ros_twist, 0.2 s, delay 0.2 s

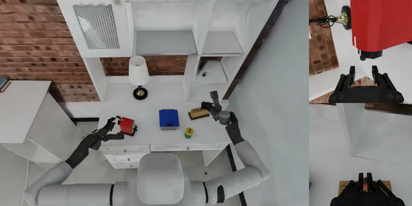R 612 -360 163, 82 21 -54, 24 -97 0, 7. L 486 287 136, 82 -28 -50, -47 16 -87, 34. Camera -96 25 1195, 57 -2 -82, -2 -100 1

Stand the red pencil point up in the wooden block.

right_twist: {linear: {x: 0.001, y: -0.007, z: -0.021}, angular: {x: 0.00, y: 0.00, z: 0.00}}
right_gripper: {position: 0.000}
left_twist: {linear: {x: 0.000, y: 0.000, z: 0.000}, angular: {x: 0.00, y: 0.00, z: 0.00}}
left_gripper: {position: 0.036}
